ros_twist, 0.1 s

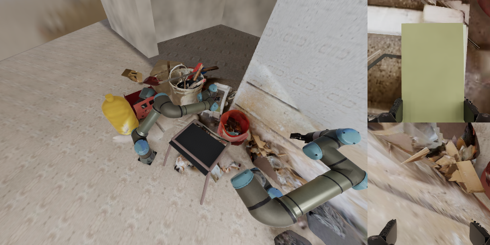R 367 -564 414, 47 1 -88, 1 100 1, 88. L 711 77 149, 17 -8 -98, -98 -6 -17, 73. Camera -297 17 1163, 56 22 -80, 36 -93 0

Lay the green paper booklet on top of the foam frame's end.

right_twist: {linear: {x: 0.000, y: 0.000, z: 0.000}, angular: {x: 0.00, y: 0.00, z: 0.00}}
right_gripper: {position: 0.088}
left_twist: {linear: {x: 0.000, y: 0.000, z: 0.000}, angular: {x: 0.00, y: 0.00, z: 0.00}}
left_gripper: {position: 0.059}
